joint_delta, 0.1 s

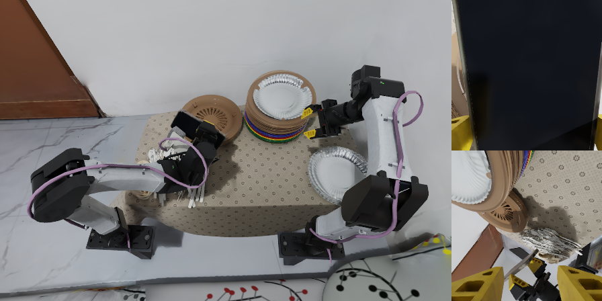R joints -9 84 90 -82 -36 67, 291 -260 584, 28 56 -78, -88 -18 -44, 40. L joints -61 84 41 16 -59 -85, 297 68 507, 97 2 -23, 21 -48 85, 86. Camera -172 -28 1167, 53 1 -85, 4 -100 1

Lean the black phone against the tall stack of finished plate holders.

R508511491483465571499 L464573560643437551480
